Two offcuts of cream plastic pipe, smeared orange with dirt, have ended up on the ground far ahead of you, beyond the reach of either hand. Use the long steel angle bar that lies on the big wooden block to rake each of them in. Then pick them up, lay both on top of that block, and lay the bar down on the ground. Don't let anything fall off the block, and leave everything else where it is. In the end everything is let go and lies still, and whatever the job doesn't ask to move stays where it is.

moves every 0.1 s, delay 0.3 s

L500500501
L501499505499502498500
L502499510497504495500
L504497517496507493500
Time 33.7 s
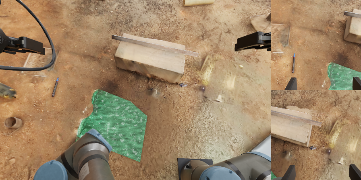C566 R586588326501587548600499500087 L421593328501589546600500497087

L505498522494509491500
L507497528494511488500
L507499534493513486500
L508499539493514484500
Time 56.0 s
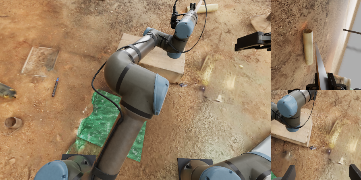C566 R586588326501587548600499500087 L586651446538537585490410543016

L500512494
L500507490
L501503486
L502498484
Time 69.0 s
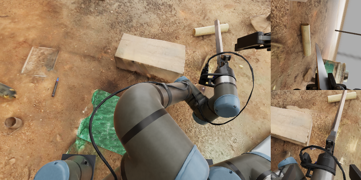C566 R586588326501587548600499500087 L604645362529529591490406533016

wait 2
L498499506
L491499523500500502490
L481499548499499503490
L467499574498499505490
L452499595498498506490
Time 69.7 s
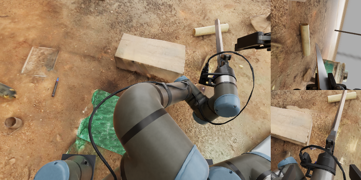C566 R586588326501587548600499500087 L604644363529528591490406533016

L434499612497499507490
L416497624497498507490
L441501581497499505490
L428498582498499504490
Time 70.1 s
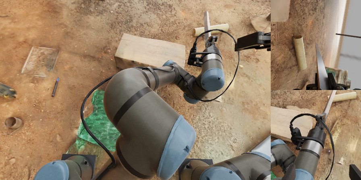C566 R586588326501587548600499500087 L594643386527531591494406534016

L405498592497500505490
L412497583498498504490
L403497577497499504490
L382495579497499504490
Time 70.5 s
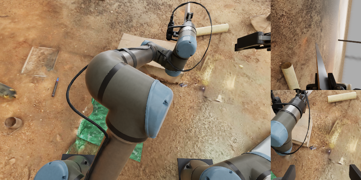C566 R586588326501587548600499500087 L564641425523536590500407537016

L389494571498499503490
L388494558499499503490
L369492555499500502490
L378492549499498503490
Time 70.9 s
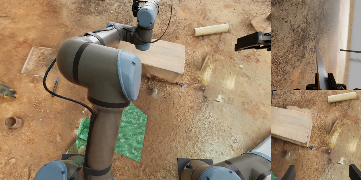C566 R586588326501587548600499500087 L523637457519539590504408539016

L383492534
L373489527499500502490
L383489524
L395491513500499501490
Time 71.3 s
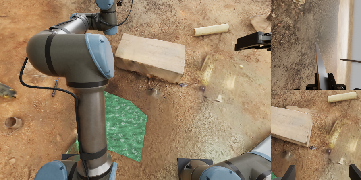C566 R586588326501587548600499500087 L483633475517540590506408539016

L393490506501499500490
L358485504
L387488496501499501490
L417492494
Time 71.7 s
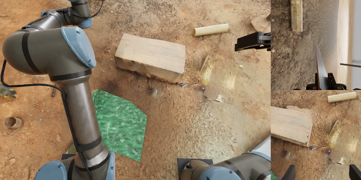C566 R586588326501587548600499500087 L449629481516540590508409540016

L450497495
L479500498
L495504499
L499504500
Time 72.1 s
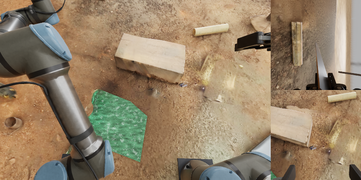C566 R586588326501587548600499500087 L401622481513539591509408538016

L499504500
L500504500
L500504500
L500504500
L500503500
L500502500
hold
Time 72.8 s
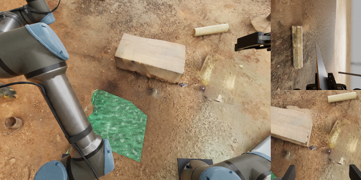C566 R586588326501587548600499500087 L398622481514539591509408538016

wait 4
L501506498501500501490
L502512497
L503515496501499501490
L504515496501499501490
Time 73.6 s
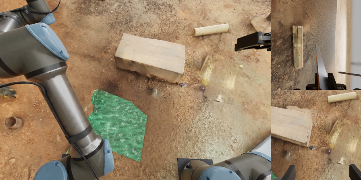C566 R586588326501587548600499500087 L398623481514539591508408538016

L504515496
L504515496501500501490
L504515496501499501490
L504512496
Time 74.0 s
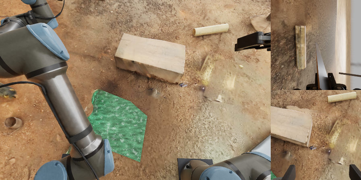C566 R586588326501587548600499500087 L399628479512538592509408537016

L503512497501499501490
L503512497
L503514496501500502490
L503513496
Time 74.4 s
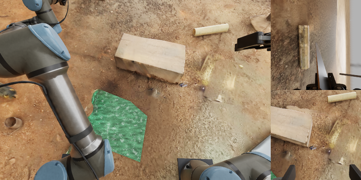C566 R586588326501587548600499500087 L400633478511537592510407536016

L502514495
L501514495
L499514494
L498512494
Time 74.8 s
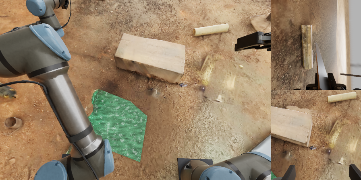C566 R586588326501587548600499500087 L401638476511537592511407536016

L498508492
L498505489
L497501486
L497495484
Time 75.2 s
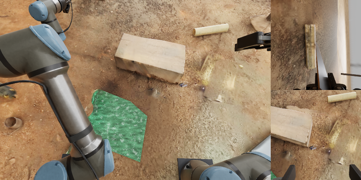C566 R586588326501587548600499500087 L401643474511536593511407535016

L497495484
L497494484
L497495484
L497495484
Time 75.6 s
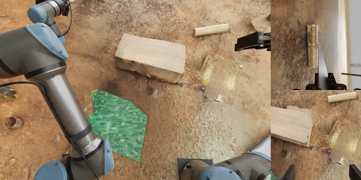C566 R586588326501587548600499500087 L400644469511537592511407536016

L497494484
L498495487
L498495487
L498495487
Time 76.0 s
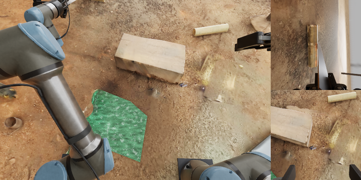C566 R586588326501587548600499500087 L399643463511537592511407536016

L497495484
L497495485
L497495485
L497494485
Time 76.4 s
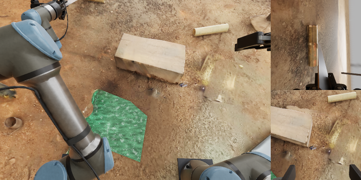C566 R586588326501587548600499500087 L399641458511537592511407536016

L497494484
L498494484
L498495485
L498495485
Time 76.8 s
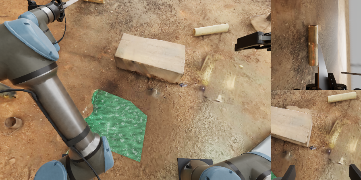C566 R586588326501587548600499500087 L398640454511537592511407536016

L497495485
L497495485
L497495485
L497494485
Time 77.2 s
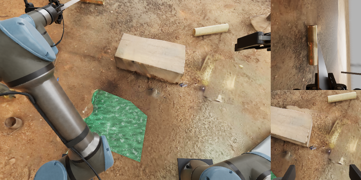C566 R586588326501587548600499500087 L397639448511537592511407536016

L497494485
L498494485
L498495485
L498495484
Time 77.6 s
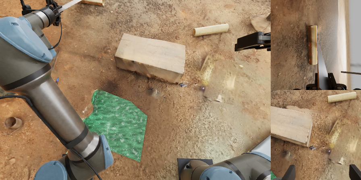C566 R586588326501587548600499500087 L396638442511537592511407536016

L497495485
L497495485
L497494485
L497495484
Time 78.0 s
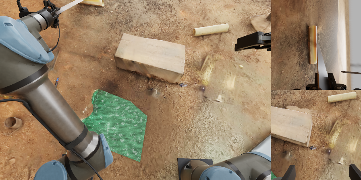C566 R586588326501587548600499500087 L395637437511537592511407536016

L498495484
L498495485
L498495485
L497495485
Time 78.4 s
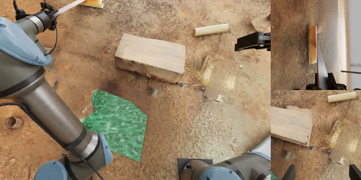C566 R586588326501587548600499500087 L394636431511537592511407536016

L497495485
L497495485
L497495485
L497495485
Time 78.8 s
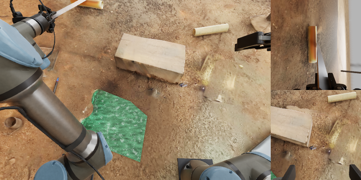C566 R586588326501587548600499500087 L393634426511537592511407536016

L498495485
L498496485
L498496484
L497497484
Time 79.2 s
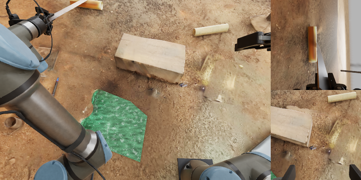C566 R586588326501587548600499500087 L392633421511537592511407536016

L497497484
L497497485
L497497485
L498498486
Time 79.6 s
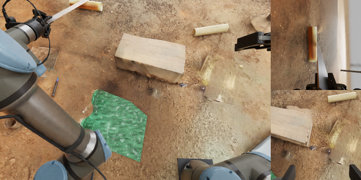C566 R586588326501587548600499500087 L392632415511537592511407536016

L498499490
L499498491
L498498491
L498498490
